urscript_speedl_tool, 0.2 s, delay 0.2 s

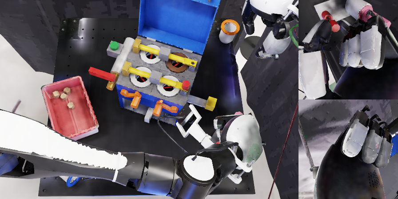R 229 522 363, -40 91 -12, 27 -1 -96, 38, tips 32 102 73, 33 39 78, 25 75 6, 39 75 -6, 52 74 -22. L 166 669 179, -4 100 5, 81 0 58, 13, tips 23 -86 66, 22 -46 69, 23 -72 9, 39 -70 -3, 56 -67 -12. Camera 721, 1 92 40, 100 -1 0

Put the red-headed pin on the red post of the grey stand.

speedl(in_tool([0.000, 0.000, 0.000, 0.00, 0.00, 0.00]), a=5) # right
rq_move(136) # right
set_thumb([0.000, 0.000, 0.000]) # right
set_index([0.000, 0.000, 0.000]) # right
set_middle([0.000, 0.000, 0.000]) # right
set_ring([0.000, 0.000, 0.000]) # right
set_little([0.000, 0.000, 0.000]) # right
speedl(in_tool([0.000, 0.000, 0.026, 0.00, 0.00, 0.00]), a=5) # left
rq_move(255) # left
set_thumb([0.000, 0.000, 0.000]) # left
set_index([0.000, 0.000, 0.000]) # left
set_middle([0.000, 0.000, 0.000]) # left
set_ring([0.000, 0.000, 0.000]) # left
set_little([0.000, 0.000, 0.000]) # left
